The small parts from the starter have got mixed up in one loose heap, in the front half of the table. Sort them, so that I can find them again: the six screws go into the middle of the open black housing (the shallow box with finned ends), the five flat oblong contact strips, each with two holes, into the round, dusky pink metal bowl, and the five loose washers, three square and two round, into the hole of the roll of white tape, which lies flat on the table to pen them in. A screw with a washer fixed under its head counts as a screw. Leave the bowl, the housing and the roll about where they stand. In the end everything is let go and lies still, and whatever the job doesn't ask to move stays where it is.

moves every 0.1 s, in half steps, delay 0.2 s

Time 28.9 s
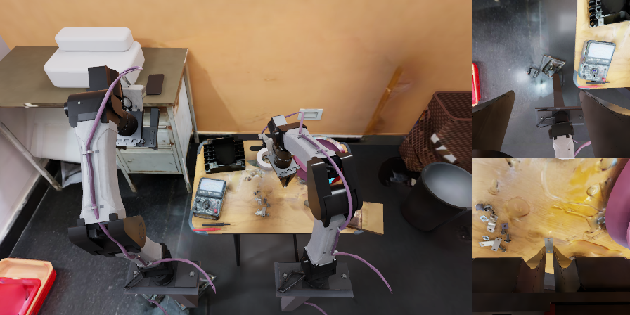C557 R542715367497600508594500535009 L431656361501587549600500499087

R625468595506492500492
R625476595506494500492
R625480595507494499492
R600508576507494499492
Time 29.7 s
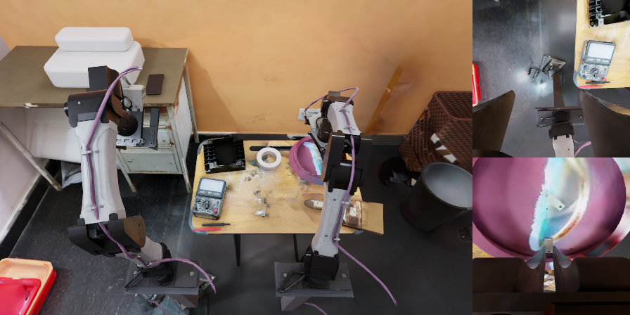C557 R580718391499600505595500531009 L431656361501587549600500499087

R506526500
R505512498
R505502498
R506494500
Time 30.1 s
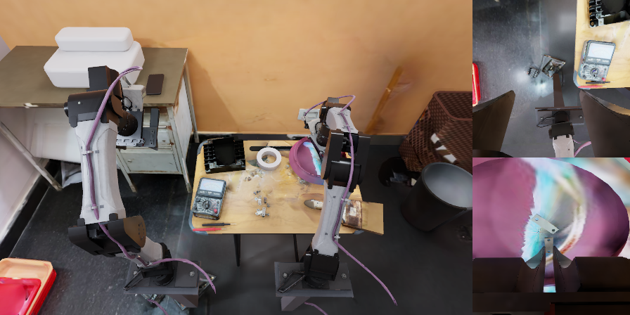C557 R581726393499600507595499532009 L431656361501587549600500499087

R506492500
R506492500
R506492500
R506490500
R506490502
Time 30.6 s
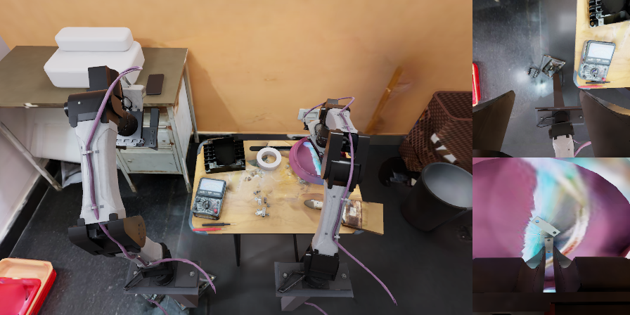C557 R581727393499600506595499532009 L431656361501587549600500499087

R506490502
R506490502
R503490503
R501490503
R501490503
R501490503
R501490503503500499514
R501488503503500499510
R500462504510500498507
